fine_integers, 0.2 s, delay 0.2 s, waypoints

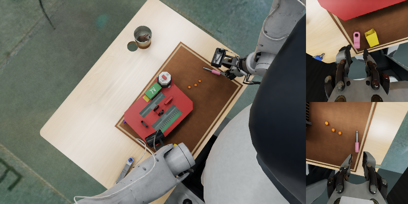R 180 -329 67, 40 11 -91, 26 -96 0, 30. L 139 99 62, -2 1 -100, -37 -93 0, 32. Camera 224 105 1109, 10 -14 -98, -80 -60 0
17985,-32935,6735,-29885,-3994,-6552,3048,13891,9874,6218,-30750,5965,372,3166

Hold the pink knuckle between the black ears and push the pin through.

17705,-32895,5335,-29890,-3899,-6532,2960,13847,9804,6244,-30738,6085,287,3104
